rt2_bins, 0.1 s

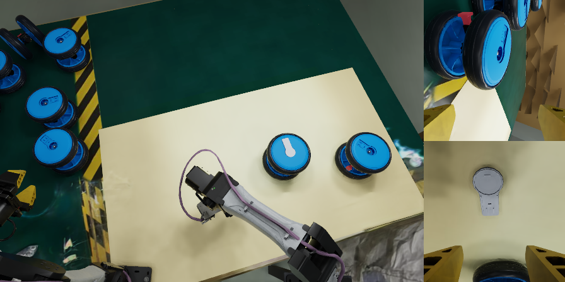R 258 -30 80, 18 -23 -96, 82 57 1, 51. L 255 573 170, 89 -16 -43, 43 -5 90, 68. Camera 109 26 956, 35 2 -93, 5 -100 0

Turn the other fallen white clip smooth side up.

0 128 128 128 129 128 128 118 128 128 128 128 128 128 68
